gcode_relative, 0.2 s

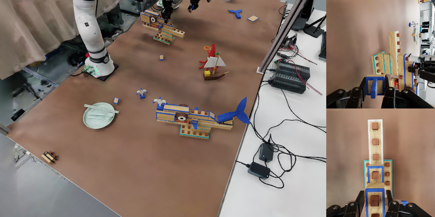R 223 12 171, 1 0 -100, -5 -100 0, 42. L 306 252 167, -15 -84 -52, -12 -51 85, 31. Camera 838 -1160 901, -28 50 -82, 88 48 -1

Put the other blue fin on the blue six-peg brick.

T2 G91 G1 X-14.1 Y-15.5 Z0.2 A-3.5 B0.7 C0.7 S0.5
